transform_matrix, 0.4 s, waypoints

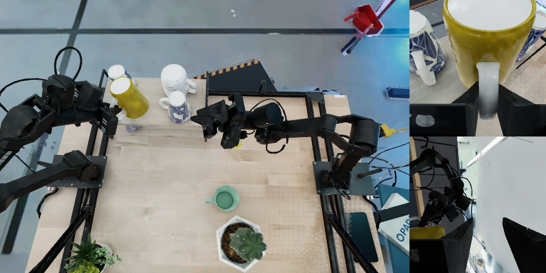R 97 35 359, -16 88 45, 3 -45 89, 35. L 163 299 259, 49 -55 -68, -64 -75 16, 13. Camera -171 5 899, 36 2 -93, 3 -100 -1
right matrix: -0.987 0.034 -0.159 0.097 -0.157 -0.455 0.877 0.035 -0.042 0.890 0.454 0.359; gripper: 0.035
left matrix: 0.598 -0.637 0.487 0.163 -0.352 -0.754 -0.554 0.299 0.720 0.160 -0.676 0.259; gripper: 0.013

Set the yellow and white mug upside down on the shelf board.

right matrix: -0.987 0.033 -0.159 0.097 -0.156 -0.456 0.876 0.035 -0.044 0.889 0.456 0.359; gripper: 0.036
left matrix: 0.553 -0.674 0.491 0.169 -0.454 -0.737 -0.501 0.299 0.699 0.054 -0.713 0.251; gripper: 0.000
